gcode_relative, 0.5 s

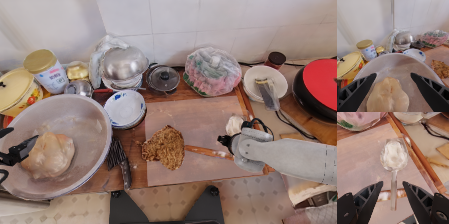R 331 -284 75, 40 -18 -90, -43 -90 -1, 48. L 357 401 261, 76 -32 -56, -39 -92 -1, 82. Camera 95 -7 781, 50 -5 -87, -10 -100 0

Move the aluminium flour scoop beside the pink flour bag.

T1 G91 G1 X13.4 Y-7.4 Z-32.6 A0.0 B0.0 C-0.1 S6.6
